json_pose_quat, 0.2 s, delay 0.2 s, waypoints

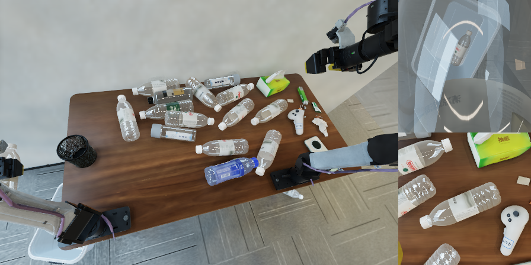R 276 -408 322, 48 1 -88, 0 -100 -1, 94. L 216 632 23, 7 0 -100, 8 -100 1, 54. Camera -69 145 687, 43 -23 -87, -24 -96 13
{"right": {"position": [0.276, -0.408, 0.322], "rotation": [0.004, -0.969, 0.003, -0.249], "gripper": 0.094}, "left": {"position": [0.216, 0.632, 0.023], "rotation": [0.002, 0.999, 0.043, 0.034], "gripper": 0.054}}

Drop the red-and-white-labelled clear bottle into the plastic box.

{"left": {"position": [0.157, 0.663, 0.008], "rotation": [-0.004, 0.998, 0.020, 0.063], "gripper": 0.047}}
